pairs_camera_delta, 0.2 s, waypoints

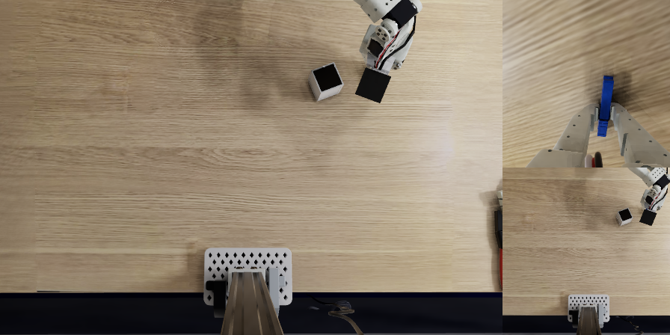R 206 -158 802, 5 22 97, -89 -43 14, 8. Camera 777, 1 -16 -99

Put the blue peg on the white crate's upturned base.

position x=-11 y=-3 z=-35 rotation rx=-0.6 ry=+0.6 rz=+0.1 grip=-8
